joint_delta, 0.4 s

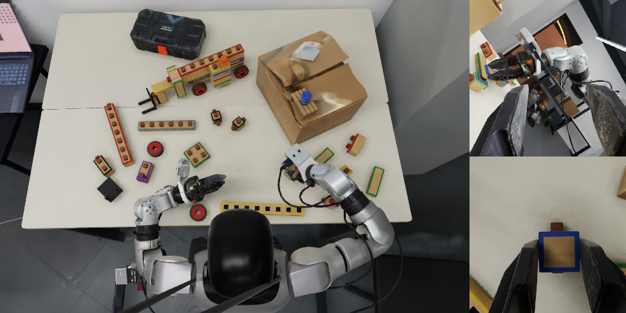R joints -44 -72 31 -17 66 63 12, 299 -170 61, 38 35 -86, 68 -73 0, 31. L joints -17 27 11 -11 -83 68 -40, 239 44 169, 24 -94 25, -55 9 83, 46. Camera 14 3 1034, 32 0 -95, -2 -100 -1

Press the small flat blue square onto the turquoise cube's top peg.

R500493498503498495514469 L500500500500500500500501
